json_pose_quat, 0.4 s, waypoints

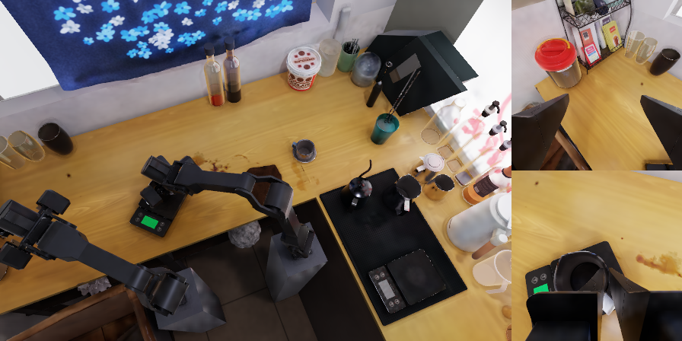R 336 125 109, 53 28 -80, 42 -91 -4, 4. L 248 461 291, 55 56 -62, 71 -70 -1, 86. Camera -195 17 1143, 40 -15 -90, -36 -93 0
{"right": {"position": [0.336, 0.125, 0.109], "rotation": [0.087, -0.929, -0.196, -0.302], "gripper": 0.004}, "left": {"position": [0.248, 0.461, 0.291], "rotation": [0.170, -0.832, -0.344, -0.400], "gripper": 0.086}}

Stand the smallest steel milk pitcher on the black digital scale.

{"right": {"position": [0.336, 0.125, 0.101], "rotation": [0.087, -0.929, -0.194, -0.301], "gripper": 0.000}, "left": {"position": [0.247, 0.461, 0.291], "rotation": [0.167, -0.836, -0.339, -0.399]}}
